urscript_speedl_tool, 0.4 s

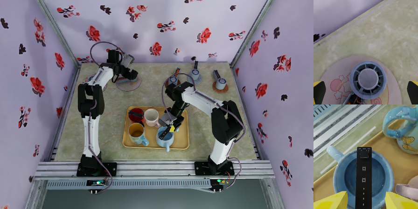R 62 831 355, -38 81 -45, -76 1 65, 40. L -168 854 761, 43 70 57, 79 0 -61, 92. Camera 960, 1 86 51, 100 -1 0

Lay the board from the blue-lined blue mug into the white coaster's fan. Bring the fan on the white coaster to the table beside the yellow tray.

speedl(in_tool([-0.009, -0.001, 0.027, -0.01, 0.00, 0.00]), a=5) # right
rq_move(144) # right
speedl(in_tool([-0.017, 0.000, 0.044, 0.01, -0.01, -0.01]), a=5) # left
rq_move(0) # left
